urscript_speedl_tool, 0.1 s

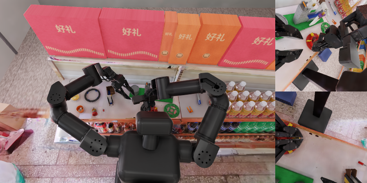R 46 1046 478, -25 96 -9, -33 0 95, 4. L -38 958 555, 61 73 -32, -62 18 -76, 31. Camera 1088, 1 85 53, 100 -1 0

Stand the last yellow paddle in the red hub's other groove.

speedl(in_tool([-0.009, 0.002, 0.016, 0.00, 0.00, 0.00]), a=5) # right
rq_move(255) # right
speedl(in_tool([0.000, 0.000, 0.000, 0.00, 0.00, 0.00]), a=5) # left
rq_move(174) # left
